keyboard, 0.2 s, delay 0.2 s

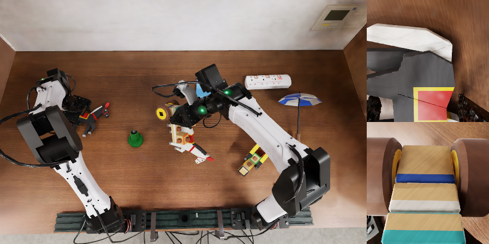R -14 663 295, -71 70 -1, 53 55 64, 31. L -406 843 380, 0 100 1, 30 -1 95, 67. Camera 860, 1 92 39, 100 -1 0

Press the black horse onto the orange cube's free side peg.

R> x31 L> f1 x67
